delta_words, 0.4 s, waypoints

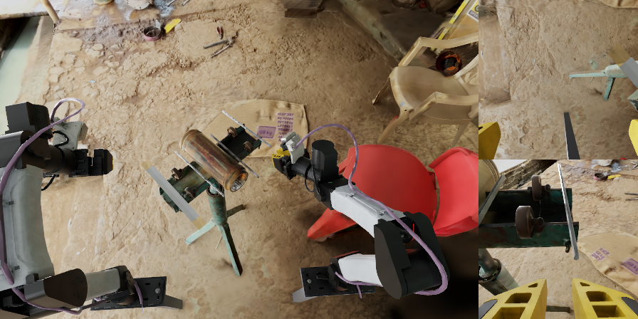R 115 731 459, -64 39 66, 72 3 69, 18. L -396 591 342, -2 91 42, 100 0 7, 94. Camera 1583, -1 86 52, 100 1 0

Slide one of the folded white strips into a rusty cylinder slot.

R right 1 up 9 away 18 tipaway 2 ccw 2
